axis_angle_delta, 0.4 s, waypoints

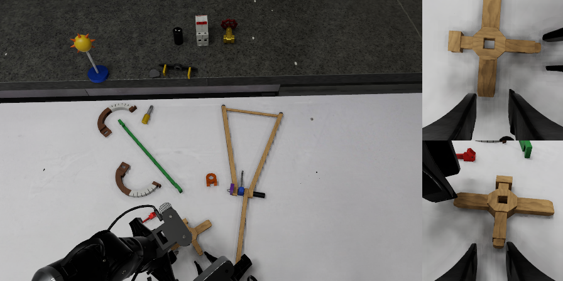R 162 -9 16, 69 49 -54, 59 -81 1, 21. L 187 65 47, 20 -28 -94, -84 -55 -2, 27. Camera 91 -23 710, 48 -2 -88, -5 -100 0

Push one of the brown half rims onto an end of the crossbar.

right position: -0.8 -1.9 7.6; rotation: 0.95 -0.07 -0.32 4.1; gripper: 2.1
left position: 7.2 1.1 4.5; rotation: -0.21 -0.17 0.96 11.4; gripper: 2.7
